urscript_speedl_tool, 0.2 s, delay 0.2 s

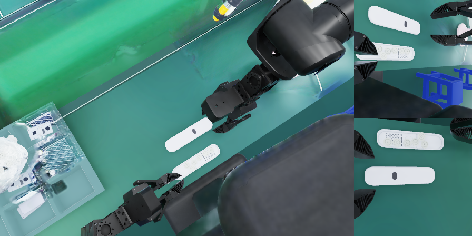R 97 680 135, -35 91 -22, -52 1 85, 47. L -1 682 -27, 66 63 40, 52 -1 -85, 9. Camera 739, 0 98 20, 100 0 0

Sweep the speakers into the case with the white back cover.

speedl(in_tool([0.002, 0.001, -0.006, -0.02, 0.01, 0.00]), a=5) # right
rq_move(125) # right
speedl(in_tool([-0.002, 0.001, -0.006, 0.01, 0.00, 0.01]), a=5) # left
rq_move(230) # left
